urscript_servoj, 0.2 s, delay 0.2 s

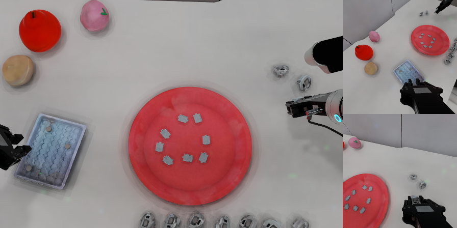R joints 29 93 -118 -89 -142 -64 204, 411 -200 71, 40 15 -90, 32 -95 -1, 31. L joints -22 -51 140 97 86 35 -147, 306 297 120, 24 -29 -93, -77 -64 0, 19. Camera 109 38 780, 36 1 -93, 2 -100 0
servoj([0.5028, 1.6301, -2.0570, -1.5576, -2.4803, -1.1168, 3.5663]) # right
rq_move(128) # right
servoj([-0.3885, -0.8933, 2.4412, 1.6958, 1.4967, 0.6036, -2.5692]) # left
rq_move(176) # left

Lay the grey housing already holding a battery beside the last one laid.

servoj([0.6673, 1.6727, -2.0600, -1.6433, -2.4676, -1.3491, 3.6890]) # right
rq_move(180) # right
rq_move(174) # left
